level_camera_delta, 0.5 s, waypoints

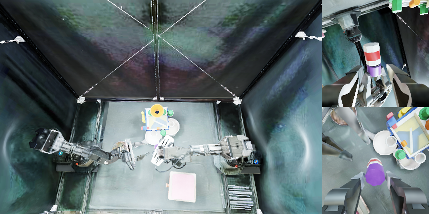R -21 973 204, -17 94 29, 53 -16 83, 35. L -85 1011 206, 96 9 26, -22 -33 92, 40. Camera 1241, -1 91 41, 100 1 0

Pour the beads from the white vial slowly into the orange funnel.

R500500500500500500486 L508508500499500502514
